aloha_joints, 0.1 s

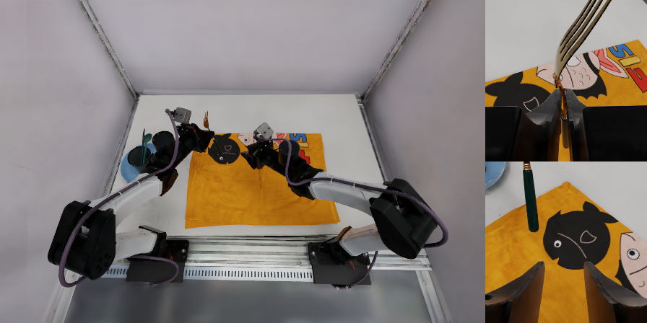R joints 44 84 40 33 -7 -2, 311 11 181, 63 76 -18, 77 -64 0, 34. L joints -17 72 31 36 15 -20, 362 139 210, 85 -52 -10, -46 -82 35, 6. Camera -111 15 850, 49 1 -87, 2 -100 0
[-0.303, 1.248, 0.547, 0.626, 0.254, -0.349, 0.07, 0.762, 1.464, 0.697, 0.580, -0.122, -0.030, 0.39]

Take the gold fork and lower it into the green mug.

[-0.179, 1.163, 0.587, 0.400, 0.349, -0.249, 0.00, 0.751, 1.338, 0.610, 0.480, -0.123, -0.037, 0.38]
